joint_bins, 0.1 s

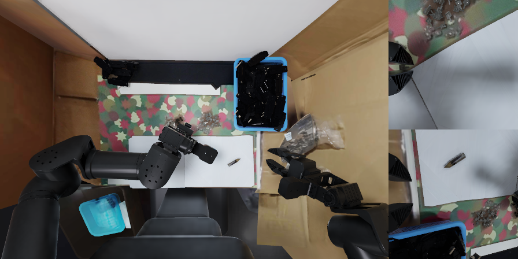R joints 68 -45 -37 -139 13 6 56, 210 -312 102, 27 40 -88, 96 -8 26, 31. L joints -47 23 -94 -115 -49 63 -88, 282 -1 14, 1 0 -100, -86 50 -1, 7. Camera 323 -52 801, -3 1 -100, -1 -100 -1

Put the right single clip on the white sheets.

128 128 128 128 128 128 128 85 128 128 128 128 128 128 128 0
